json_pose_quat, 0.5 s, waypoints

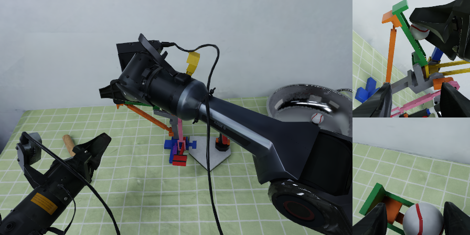R 446 144 219, 69 31 -65, 32 -94 -10, 44. L 294 191 203, 91 -40 -9, -14 -52 84, 39. Camera 13 14 547, 71 4 -70, 0 -100 -7
{"right": {"position": [0.446, 0.144, 0.219], "rotation": [0.114, -0.900, -0.127, -0.400], "gripper": 0.044}, "left": {"position": [0.294, 0.191, 0.203], "rotation": [0.439, 0.706, 0.218, 0.511], "gripper": 0.039}}

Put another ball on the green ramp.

{"right": {"position": [0.430, 0.143, 0.238], "rotation": [0.113, -0.901, -0.127, -0.399], "gripper": 0.045}, "left": {"rotation": [0.439, 0.707, 0.217, 0.510], "gripper": 0.040}}
